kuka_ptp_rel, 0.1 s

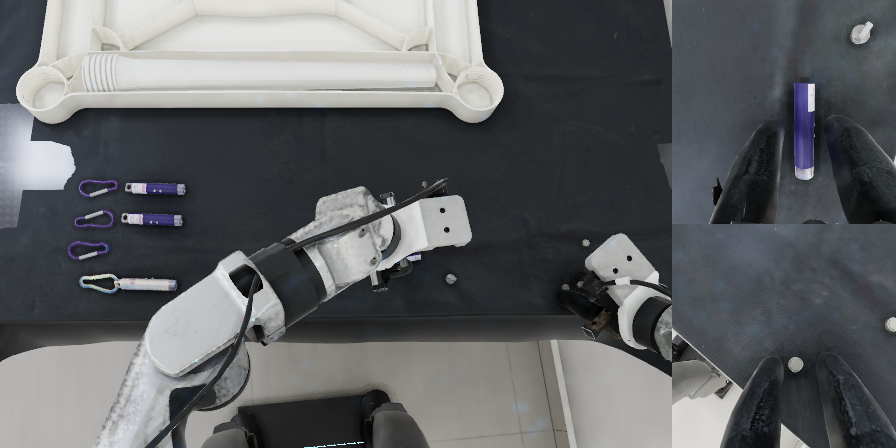R joints -17 -89 44 14 65 -2 31, 234 -314 13, 48 33 -82, 56 -83 0, 19. L joints -95 3 -75 46 -38 49 -40, 292 -117 31, 1 -37 -93, -100 -6 2, 26. Camera 149 -8 719, 26 -5 -96, -11 -99 3

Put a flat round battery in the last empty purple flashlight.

R: PTP_REL {A1 -0.09, A2 0.06, A3 0.01, A4 0.04, A5 -0.06, A6 0.04, A7 0.00}
R: GRIP(19.4)
L: PTP_REL {A1 0.03, A2 -0.33, A3 -0.08, A4 0.68, A5 0.13, A6 -0.34, A7 -0.14}
L: GRIP(26.6)
